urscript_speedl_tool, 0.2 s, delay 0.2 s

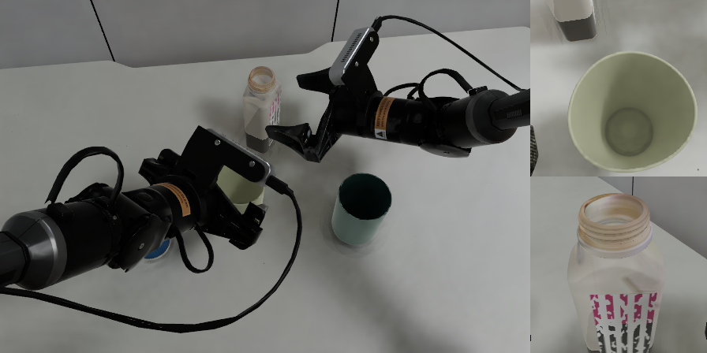R 37 585 440, -84 35 41, 45 2 90, 95. L -50 575 296, 38 75 54, 82 1 -58, 100. Camera 704, 0 88 48, 100 0 0

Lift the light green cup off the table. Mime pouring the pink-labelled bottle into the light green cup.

speedl(in_tool([-0.016, -0.004, 0.041, 0.02, 0.06, -0.01]), a=5) # right
rq_move(15) # right
speedl(in_tool([-0.008, 0.001, 0.035, 0.00, 0.02, 0.00]), a=5) # left
rq_move(0) # left
